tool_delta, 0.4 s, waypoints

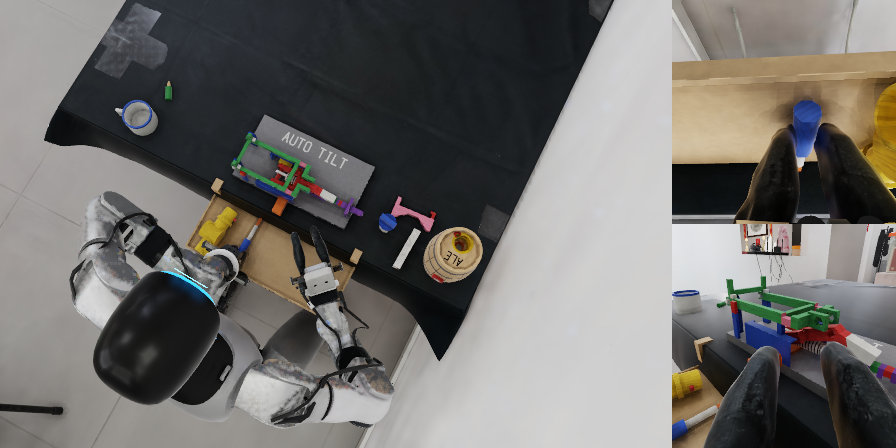R -54 1149 196, -30 -5 95, 95 -1 30, 25. L -189 1250 175, 21 90 39, -88 0 48, 13. Camera 1220, 0 98 19, 100 0 0

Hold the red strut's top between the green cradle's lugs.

R499501500500499501501 L484499468500500500487
